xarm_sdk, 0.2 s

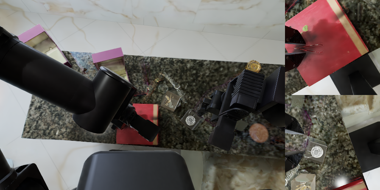R 277 -234 107, 0 0 -100, 34 94 0, 37. L 245 61 40, 0 0 -100, -87 50 0, 18. Camera 143 -13 742, 29 2 -96, 7 -100 0
right.set_servo_cartesian([276.6, -233.5, 106.8, 179.9, -0.3, 160.0])
right.set_gripper_position(304)
left.set_servo_cartesian([244.7, 60.6, 39.6, -179.9, -0.2, -119.8])
left.set_gripper_position(147)

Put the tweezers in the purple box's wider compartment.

right.set_servo_cartesian([276.5, -233.4, 106.8, 179.9, -0.4, 160.0])
right.set_gripper_position(303)
left.set_servo_cartesian([244.7, 60.7, 36.7, -180.0, 0.0, -119.7])
left.set_gripper_position(120)
